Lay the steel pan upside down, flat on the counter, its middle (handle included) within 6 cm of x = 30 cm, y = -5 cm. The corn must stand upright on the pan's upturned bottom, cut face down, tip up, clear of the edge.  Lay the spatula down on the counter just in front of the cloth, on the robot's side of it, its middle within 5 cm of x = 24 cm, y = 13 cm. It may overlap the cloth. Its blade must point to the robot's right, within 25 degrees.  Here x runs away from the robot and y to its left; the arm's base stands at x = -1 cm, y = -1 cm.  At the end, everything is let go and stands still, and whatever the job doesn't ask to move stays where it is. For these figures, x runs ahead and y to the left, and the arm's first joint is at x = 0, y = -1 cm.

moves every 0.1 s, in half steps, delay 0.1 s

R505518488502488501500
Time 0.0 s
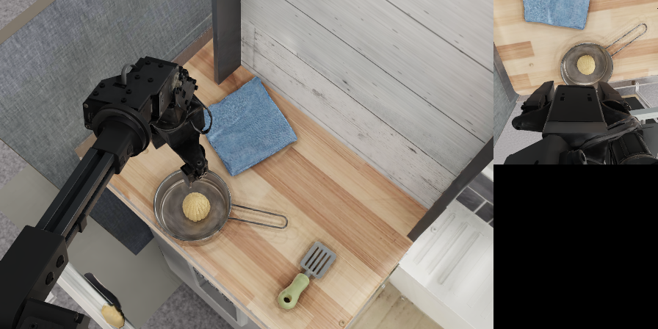C568 R481662316501600495437504577056

R510536473505478503500
R509544469503476503492
R510538473502480501492
R507526480502486501500
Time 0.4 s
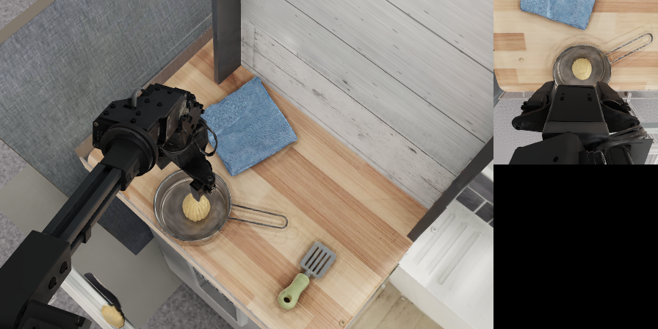C568 R483670313501600498423502564049

R503522481501490504500
R502520485501492504500
R503518487499494502500
R503516489499496502500
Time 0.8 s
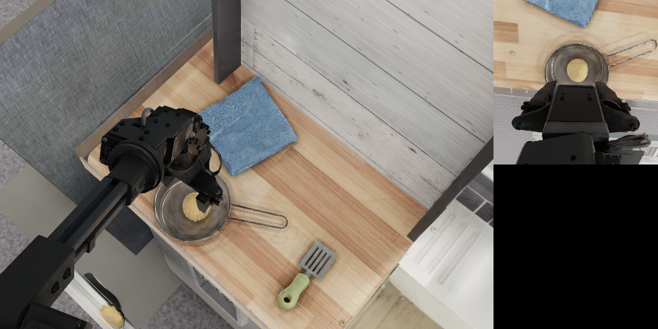C568 R483673311500600499419501558049

R503514487500496502500
R503514487500496502500
R501516487499496502500
R502512491
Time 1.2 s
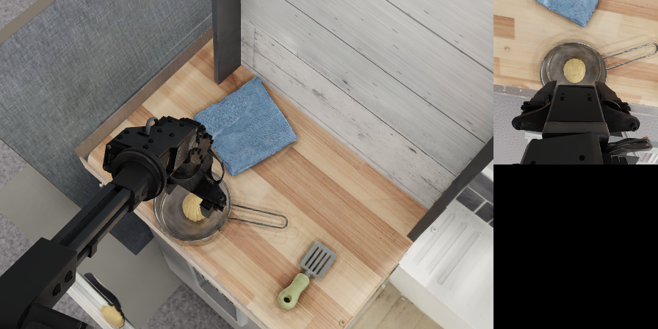C568 R484675310500600500416500554049

R500508492
R499504494
R499504496
R499504496
R499504496
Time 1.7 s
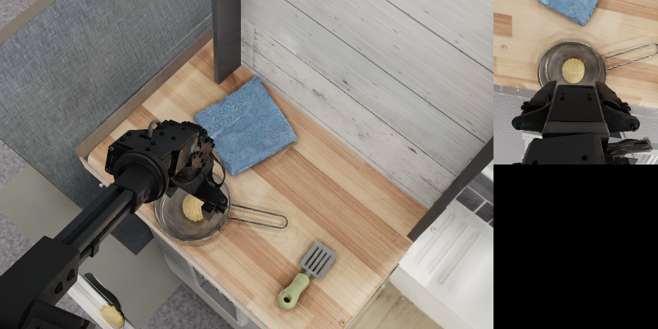C568 R484676309500600500415500553049

R501502496
hold
hold
hold
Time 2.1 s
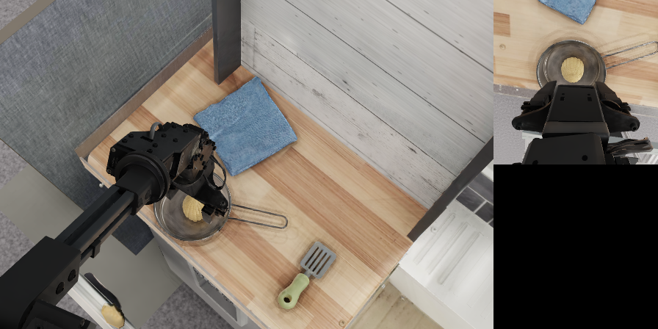C568 R484676309499600499416500554049

hold
R500510515502498500500
R499522527504498499500
R496532517
R495532503
R494526500498500500500
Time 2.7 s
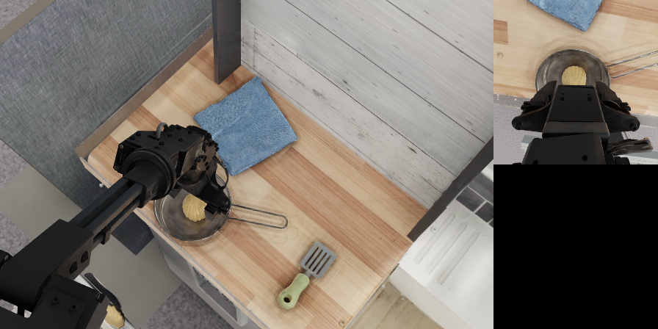C568 R485681311500600501416499554049

R493522498
R495520497
R496512499
R496512501
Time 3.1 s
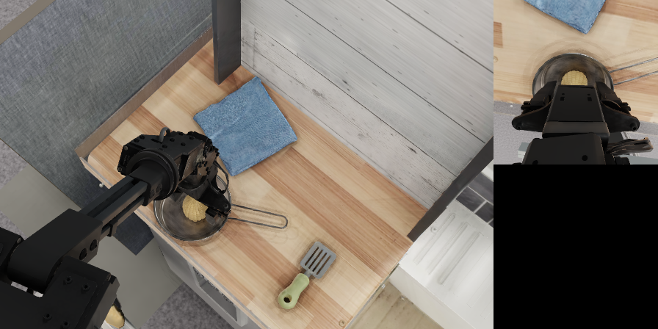C568 R485685311500600501416499554049

R496514501
R494516500
R496514499
R496508499498498500494
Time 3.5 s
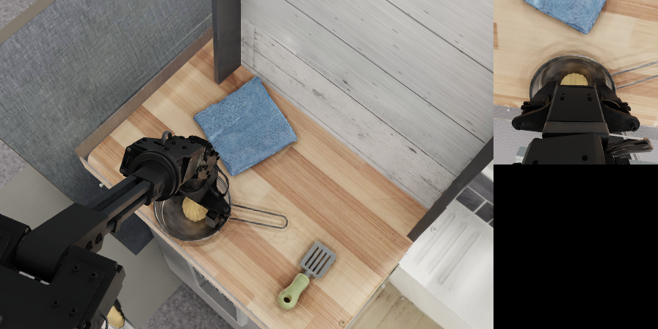C568 R485687311500600501416499554049

R496502501498498500494
R496500501498498500488
R496500501498500500488
R496500501500500500488
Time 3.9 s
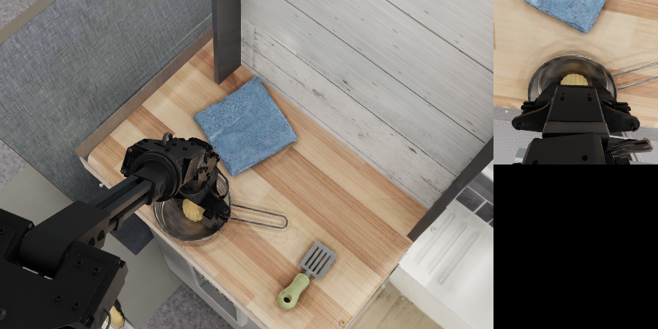C568 R485688311500600500416500554037

R497500503500498500488
R497500503500498500488
R498500500500500500488
R498500500500500500494
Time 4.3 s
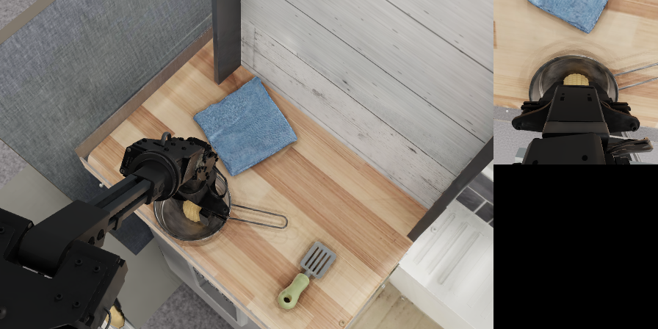C568 R484688311500600500416500554033

R500500500500500500494
R500500500500500500494
R500500500500500500504
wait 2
R519492487
R534486473
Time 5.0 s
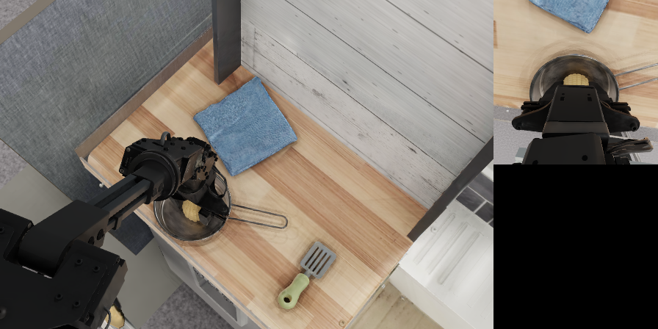C568 R484688311500600500415500552033

R543484466
R542484464
R525452485501504498500
R507418502503502497500
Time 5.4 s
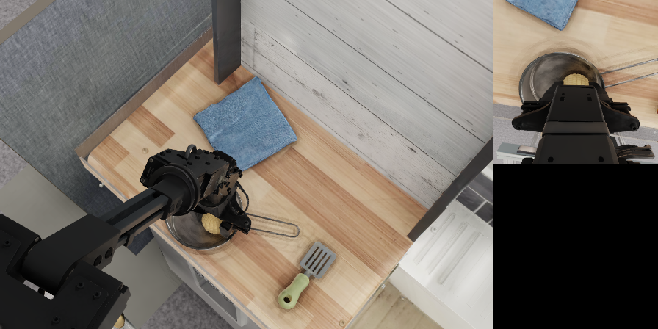C568 R491686305499600498415500552033

R503436512505498495500
R504472509505500495500
R502492501
R502496500
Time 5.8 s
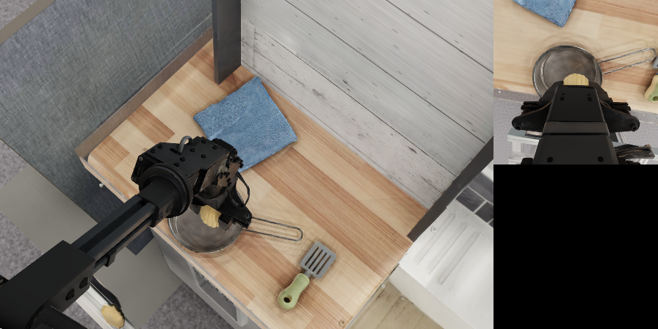C568 R491677305499600500415499553033

R504496499
R504496499
hold
hold
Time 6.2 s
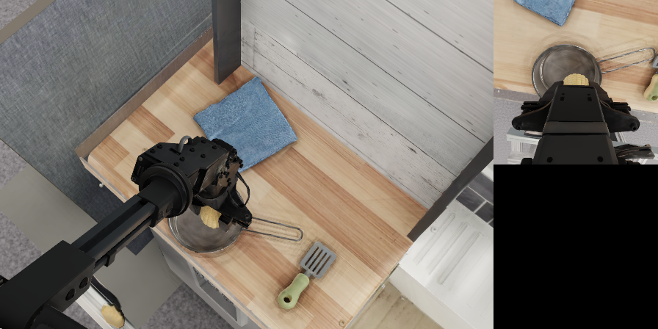C568 R491677305500600500415500553033

hold
R527500516500494502500
R551502530499486504500
R560506534499486504500
R562508532499480502500
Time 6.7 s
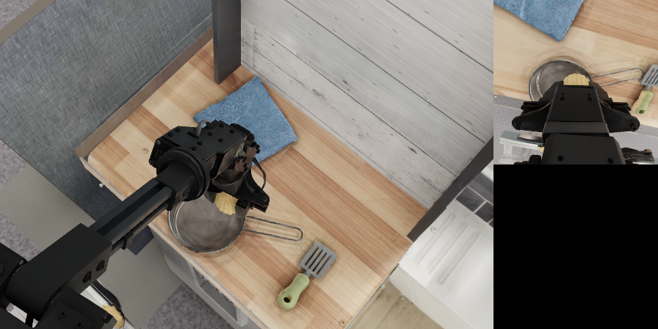C568 R498676310500600500410500545033

R561506538500470502500
R542506526501480504500
R541508524501482504500
R554506532500472502500
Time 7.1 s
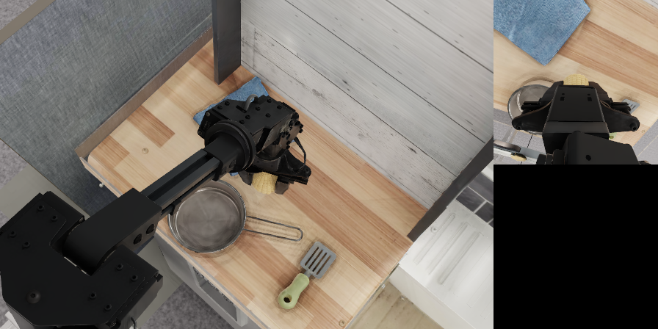C568 R508676317500600499403500526033

R544506526502480501500
R541514524500480502500
R544518528500474502500
R541518524500482502500
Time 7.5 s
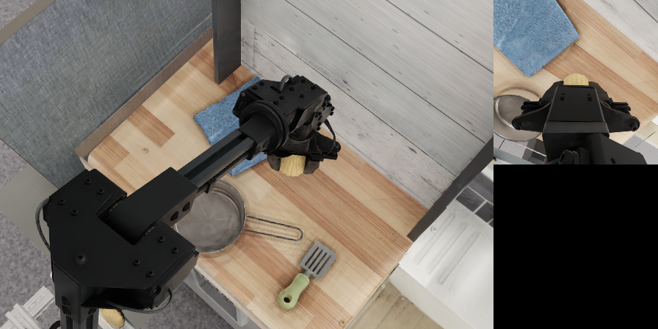C568 R517678324501600500400501507033

R520530507499494504500
R504536499
R500536498
R500530498
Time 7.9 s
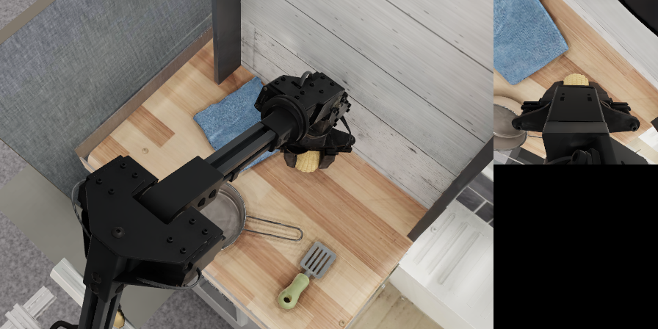C568 R520682325500600499400500504033

R500526498
R498520499
R498518499
R500520498
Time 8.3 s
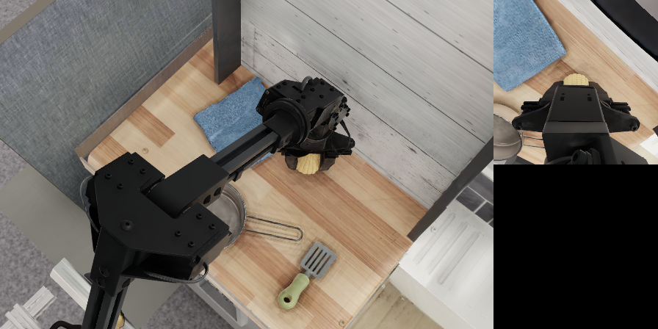C568 R520685325500600500400500504033

R498522499
R497522497500498502500
R498514499500498502521
R498508499500500502521
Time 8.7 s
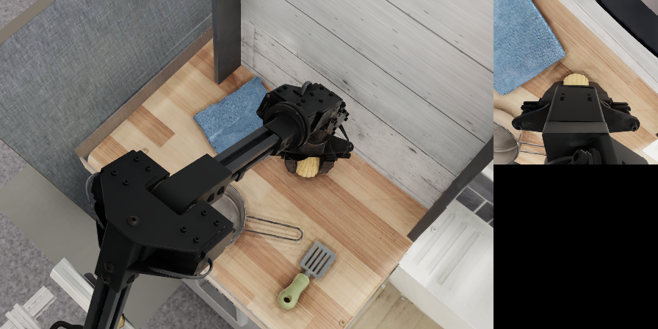C568 R520688325500600499400500503039

R498506499502500501514
R498506499
R498506499
R498504499
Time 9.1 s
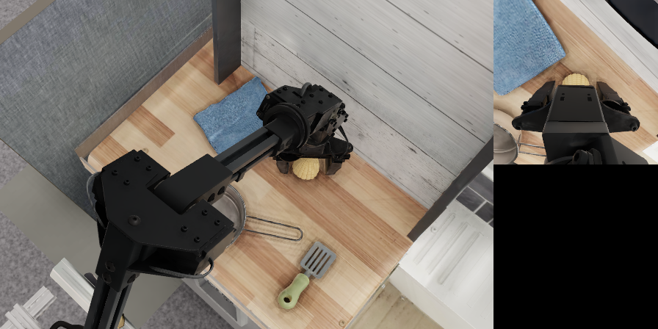C568 R520688325500600500400500503053

hold
hold
hold
hold
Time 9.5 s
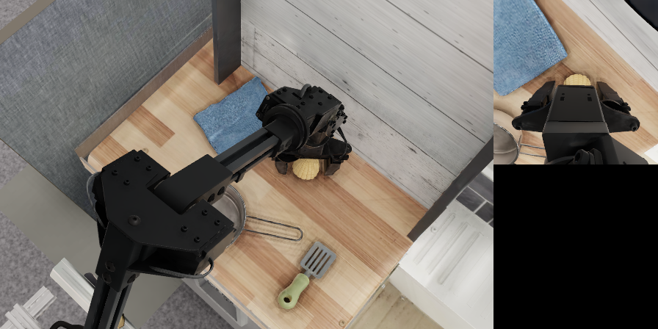C568 R520688325499600500400499503053

hold
R505478503
R509454504501502498500
R506430499501504498500
R505410495503506497500
R500432469503514497500
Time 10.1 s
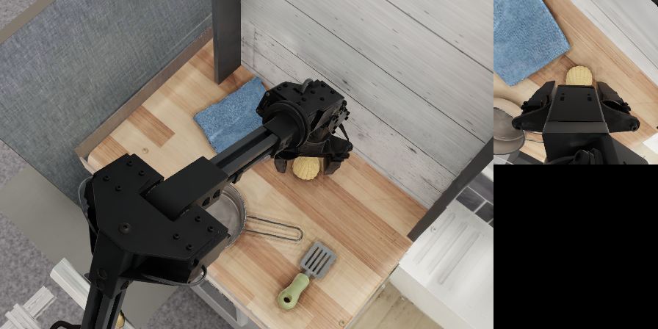C568 R519680324498600499400498504053

R493466442501522498500
R490484430500524500500
R490492430500524498500
R490492430501526498500
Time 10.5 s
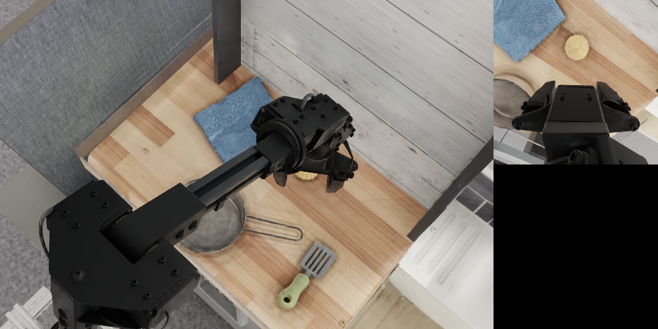C568 R518675312499600500402499518053

R490494428501526498500
R492494428501526498496
R490494428502526500500
R490494430502526500500
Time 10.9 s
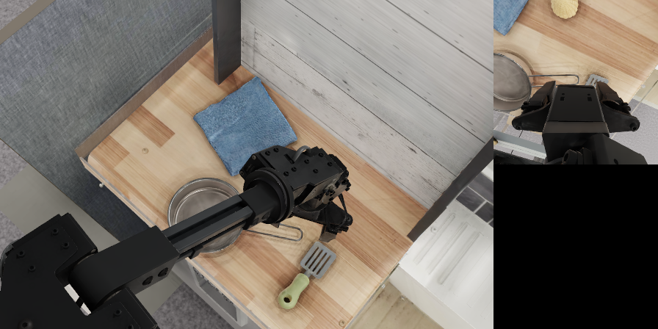C568 R516675298499600500406499534050

R493500432501528498500
R493504440500526498500
R493504450500524500500
R495500466501518498500
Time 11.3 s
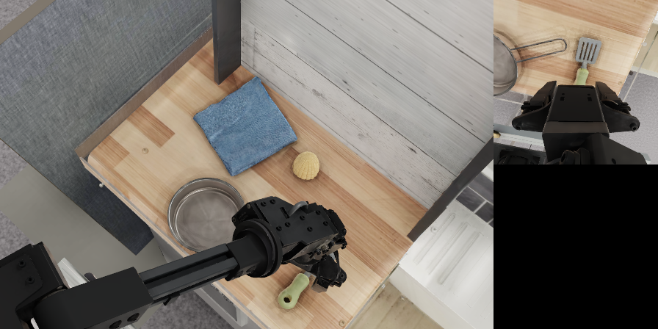C568 R514676286499600500413499549050

R497510482500516498500
R500518494500514500500
R499520496500512502500
R499520494499512502500
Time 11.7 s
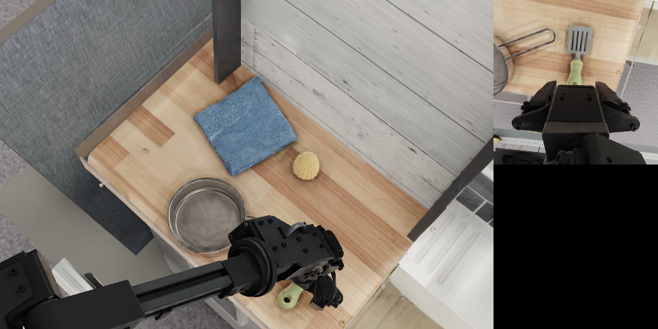C568 R514678283501600501417500556050

R499518496498510500500
R499516496498508500500
R499514496499508502500
R497516497499508502500
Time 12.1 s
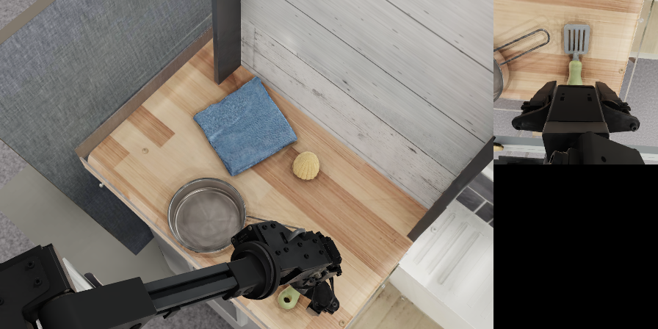C568 R514681283500600501421499561050

R499512496500508500500
R499506496
hold
hold
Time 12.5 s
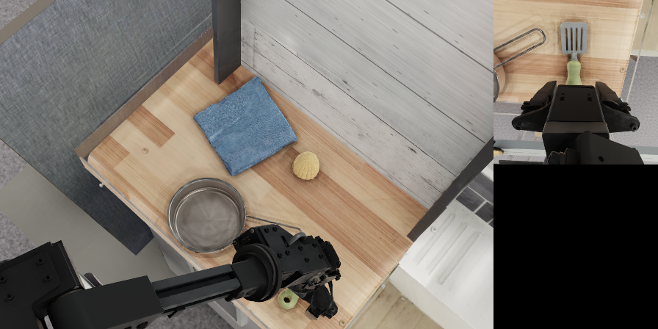C568 R514682282500600501422500563050

hold
R497506503
R497510505498500500500
R495516505
R497512503
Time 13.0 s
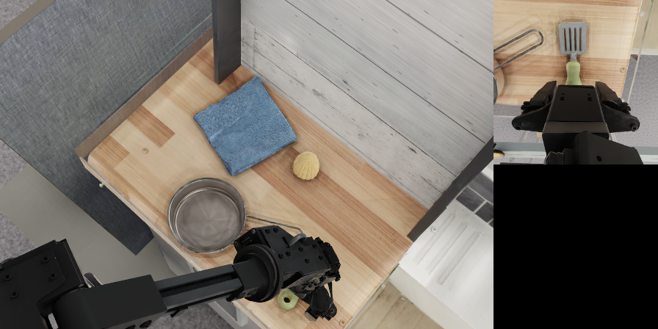C568 R514684282500600501424500564050

R497512503
R497512503
R497516503
R497510503
